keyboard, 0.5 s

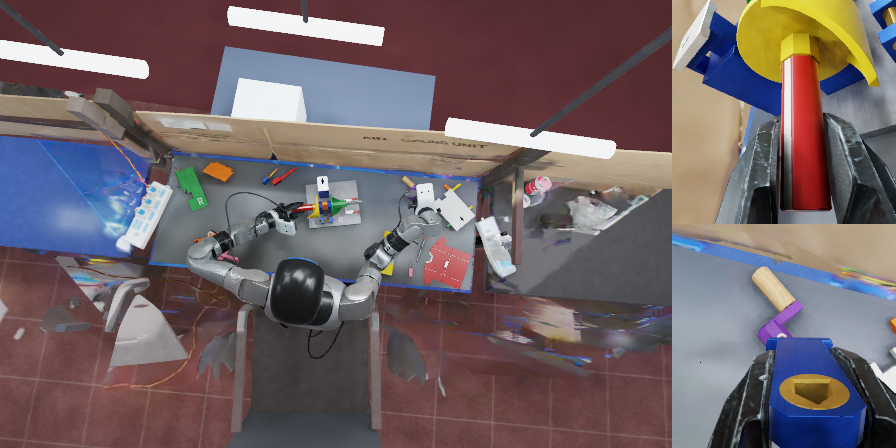R 276 1168 266, 2 76 65, 99 -11 11, 26. L -113 1199 239, 83 34 45, 8 71 -70, 19. Camera 1270, 0 99 15, 100 0 0

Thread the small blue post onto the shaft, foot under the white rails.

R> a20 f5 w5 k3 q19 l7 x26 L> x19
